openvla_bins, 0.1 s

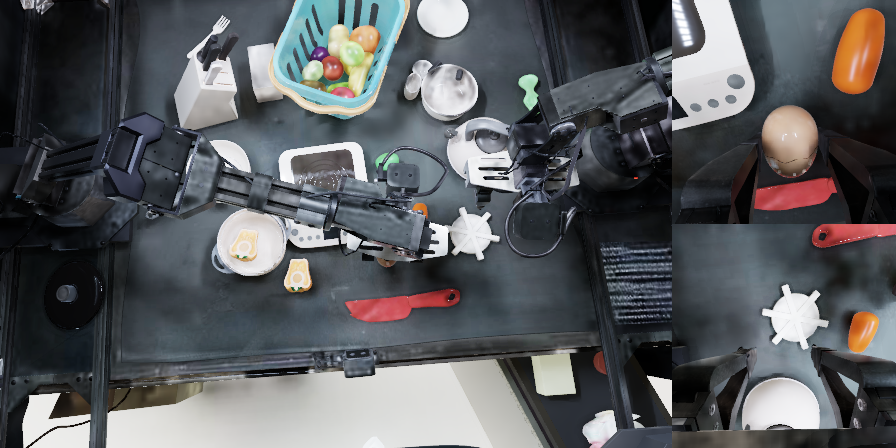R 259 -32 746, -1 45 89, -100 -3 1, 50. L 88 41 796, -1 12 99, 100 7 0, 39. Camera 828, -1 -22 -98

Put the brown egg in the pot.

128 128 128 128 128 128 203 115 127 124 128 130 129 107
